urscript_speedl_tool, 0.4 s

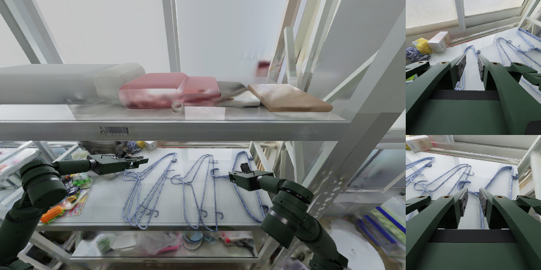R 143 496 427, -18 67 72, 97 0 24, 23. L -291 471 492, 40 57 72, 87 0 -49, 26. Base. Camera 622, 0 55 83, 100 0 0

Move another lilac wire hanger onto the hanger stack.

speedl(in_tool([0.000, 0.000, 0.000, 0.00, 0.00, 0.00]), a=5) # right
rq_move(182) # right
speedl(in_tool([0.000, 0.000, 0.000, 0.00, 0.00, 0.00]), a=5) # left
rq_move(176) # left
set_base([-0.002, 0.049, -0.002])
